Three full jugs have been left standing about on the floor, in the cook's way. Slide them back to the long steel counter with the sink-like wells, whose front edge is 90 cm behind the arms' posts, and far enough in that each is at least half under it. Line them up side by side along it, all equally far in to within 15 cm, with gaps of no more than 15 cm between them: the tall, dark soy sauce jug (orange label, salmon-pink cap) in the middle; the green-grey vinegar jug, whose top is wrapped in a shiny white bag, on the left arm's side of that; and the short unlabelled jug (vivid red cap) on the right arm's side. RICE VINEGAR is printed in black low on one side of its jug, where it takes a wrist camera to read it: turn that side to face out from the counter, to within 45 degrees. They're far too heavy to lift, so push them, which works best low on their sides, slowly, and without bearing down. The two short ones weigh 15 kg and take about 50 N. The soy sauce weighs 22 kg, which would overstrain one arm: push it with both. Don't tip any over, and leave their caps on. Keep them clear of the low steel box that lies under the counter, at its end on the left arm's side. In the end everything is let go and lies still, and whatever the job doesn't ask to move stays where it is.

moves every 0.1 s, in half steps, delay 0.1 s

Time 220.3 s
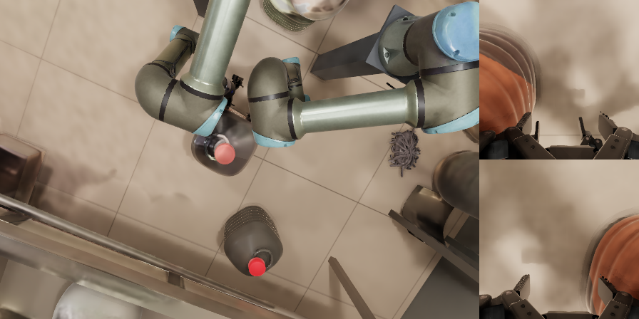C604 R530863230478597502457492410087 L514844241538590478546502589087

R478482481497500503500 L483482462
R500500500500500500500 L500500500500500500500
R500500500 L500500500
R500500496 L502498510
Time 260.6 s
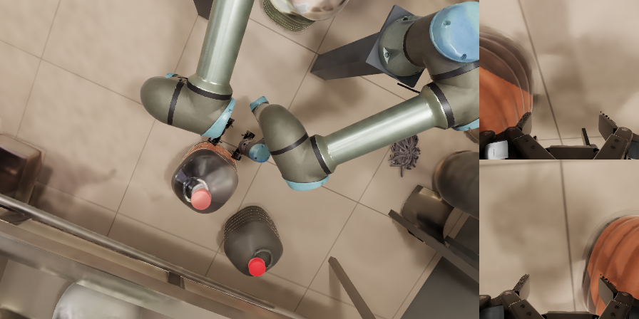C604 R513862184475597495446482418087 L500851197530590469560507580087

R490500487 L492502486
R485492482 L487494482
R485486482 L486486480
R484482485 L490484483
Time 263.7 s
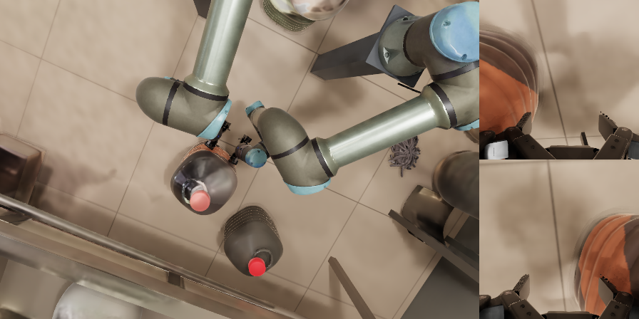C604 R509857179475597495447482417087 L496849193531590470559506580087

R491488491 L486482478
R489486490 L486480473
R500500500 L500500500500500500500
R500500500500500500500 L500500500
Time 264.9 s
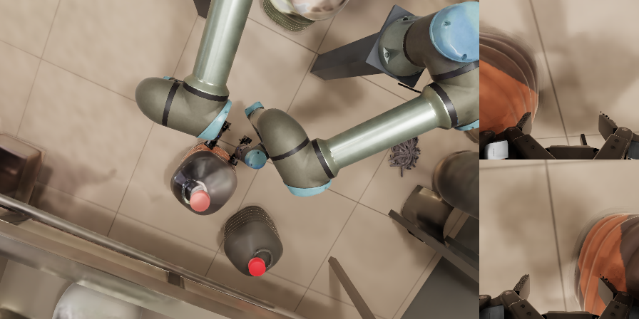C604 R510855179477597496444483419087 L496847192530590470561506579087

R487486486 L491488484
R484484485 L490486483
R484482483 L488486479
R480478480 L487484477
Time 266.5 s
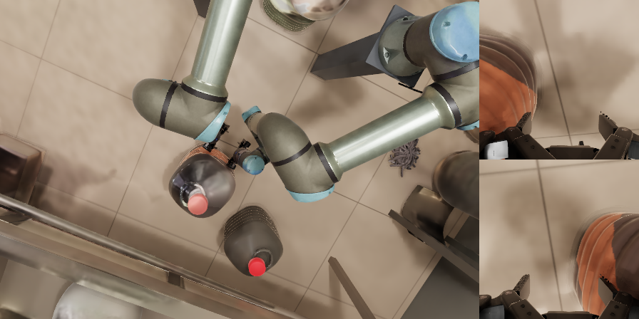C604 R508850177477597497444484419088 L494844191530591471561505579087

R500500500 L500500500
R506516513 L509514516
R506516508 L508512512
R504510505 L504506505
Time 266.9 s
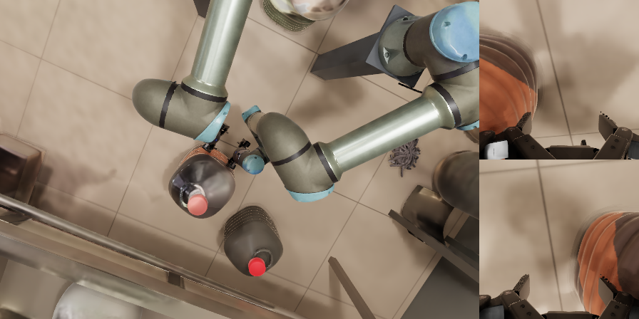C604 R508850177477597497444484419087 L494845191530591471561505579087

hold
R508512503498500501500 L504506500498502501500
R514524507 L509512500496502502500
R515534509497502503500 L514518502495504502500
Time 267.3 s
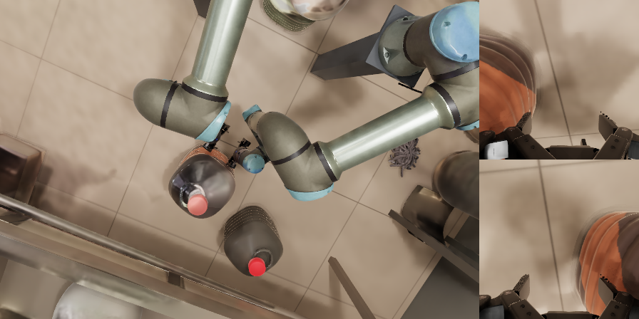C604 R508852177477597497444484419087 L495846191530591470562506579087

R512532508 L512516503
R511532504 L511518500
R512534501 L507518497
R511538500 L507520497
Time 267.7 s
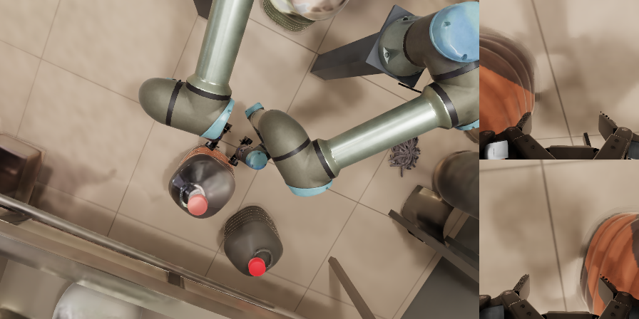C604 R510858178475597496444482419087 L497849191529590468563508578087

R510530502 L506514499
R502514495 L499508492
R494504487 L492502486
R488494483 L487494482
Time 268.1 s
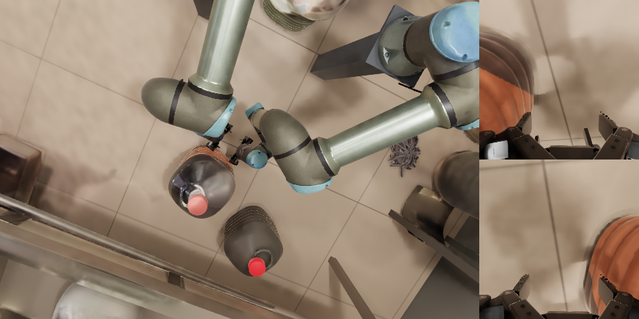C604 R511861177476597496443482419087 L497851189529590468563508578087

R484488485 L486488484
R489486490 L488486483
R491488491 L492488486
R494490492 L492490488
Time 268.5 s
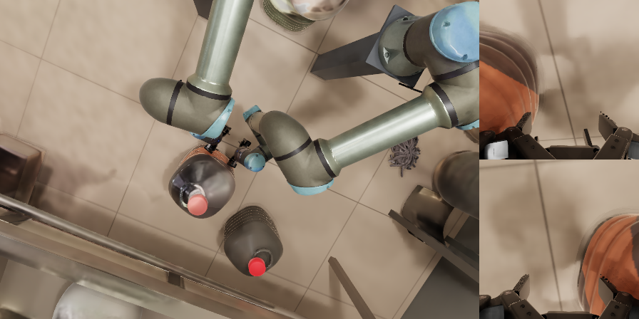C604 R508860175476597496443482419087 L496850188529590468563507578087

R495490494 L492488486
R495490494 L491486484
R493488490 L489484481
R491488489 L486484478
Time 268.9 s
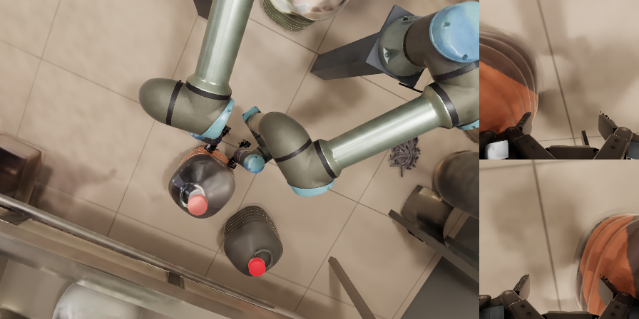C604 R508859174476597496443483419087 L496849188529591469562506578087

R489486485 L485482476
R486482484 L484480474
R485480482 L482480471
R484480483 L482480471
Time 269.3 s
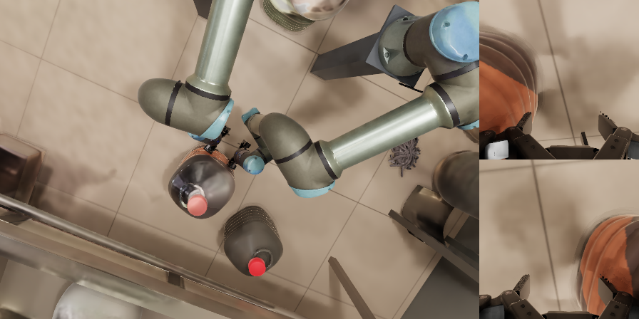C604 R508858174477597497443484419087 L495849188530591470562506578087

R478478481 L481474467
R480478480 L480472470495502504500
R500500500500500500500 L500500500500500500500
R500500500 L500500500
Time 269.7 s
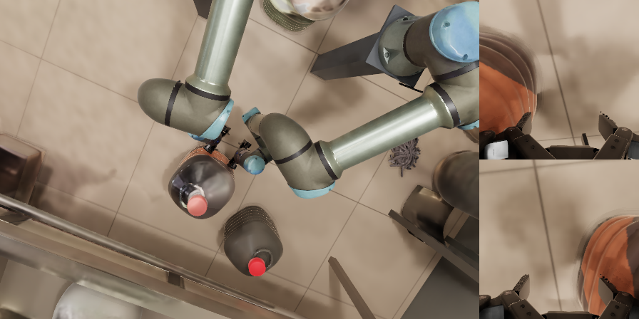C604 R509857174477597497443484419087 L496849188530591470562505578087

R506502508
R504502505 L502502505
R506502504
R496492495498500501500 L494492492
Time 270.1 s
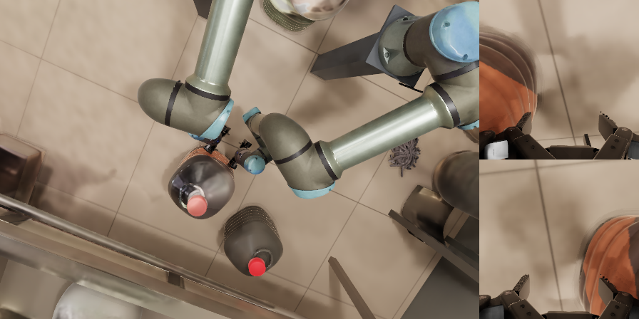C604 R509857175477597497443484419087 L495849188530590469562506578087

R491482491497500503500 L489484481499502503500
R491480489 L488482479
R491484489 L488486483
R494490492 L488484479
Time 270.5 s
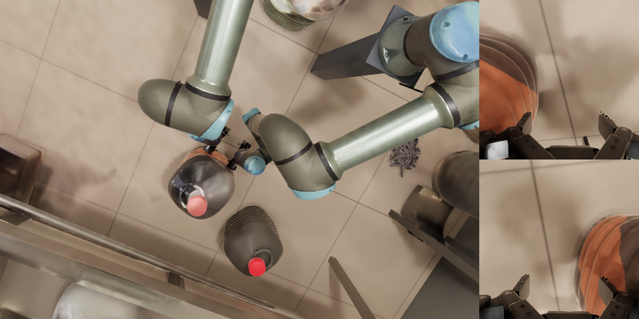C604 R508855173476597496443482420087 L495848187529591470563506577087

R495490494 L486484478
R494490492 L485482476
R491488489 L483478472
R490486487 L482476471
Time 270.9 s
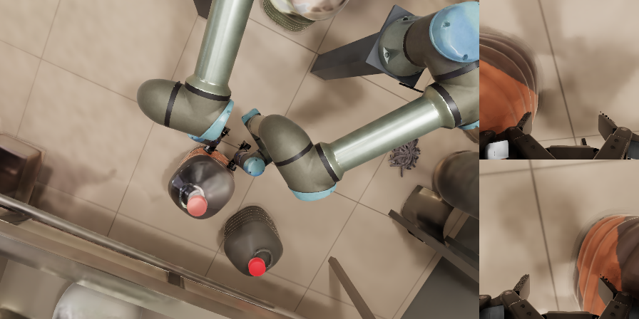C604 R508854173476597497443483419087 L495848187529591471563505578086

R487484486 L479476468495502502500
R486482484 L481476467495502502500
R485482487 L481476467495502502500
R484482485 L481476467495500502500
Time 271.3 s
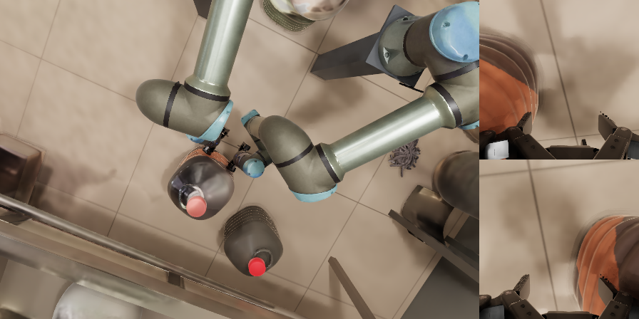C604 R508853172477597497443484419087 L494847187529591471563505577087

R484482485 L479472463
R484482485 L477470458493500503500
R481480482 L476468456495500502500
R500500500500500500500 L500500500500500500500
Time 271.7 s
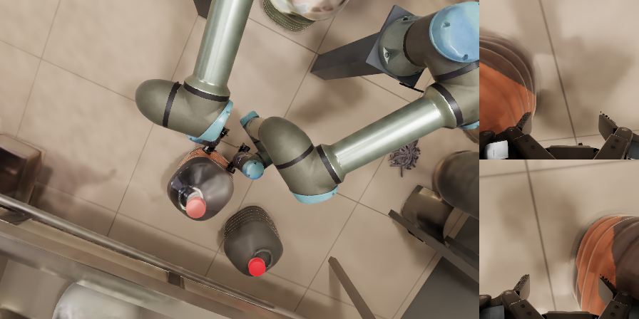C604 R508852171477597497443484419087 L494846187529591471563504577087

R500500500 L500500500
L502504505
R503502503 L502504504
hold
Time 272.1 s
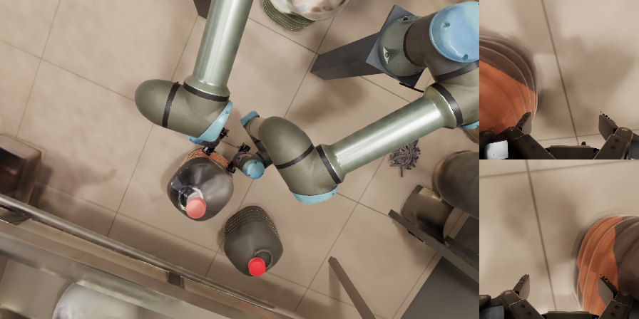C604 R507851171476597497443484419087 L493846186529591471563504577087

hold
R504512505 L504504500498500501500
R507524506 L506512499496500502500
R508534507 L508516499495502502500
R508534507 L508518499
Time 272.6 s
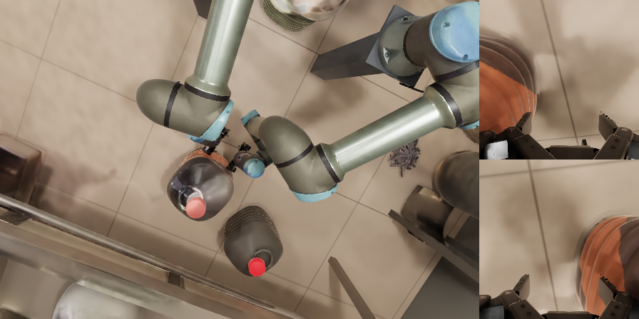C604 R508855172477597497443484419087 L494848186528591470563506577087

R509536509498502501500 L511516500496500502500
R505526506 L508514499
R497514497 L499506494
R491502489 L492500488
